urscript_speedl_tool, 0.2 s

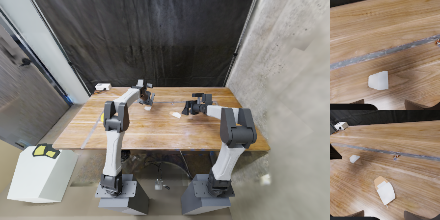R 163 607 585, -57 51 65, 82 32 47, 74. L -149 612 678, 14 78 61, 96 3 -27, 74. Camera 700, 0 70 71, 100 0 0

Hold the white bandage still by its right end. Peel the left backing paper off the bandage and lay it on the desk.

speedl(in_tool([0.000, 0.000, 0.000, 0.00, 0.00, 0.00]), a=5) # right
rq_move(0) # right
speedl(in_tool([0.001, -0.001, 0.001, 0.00, 0.00, 0.00]), a=5) # left
rq_move(0) # left
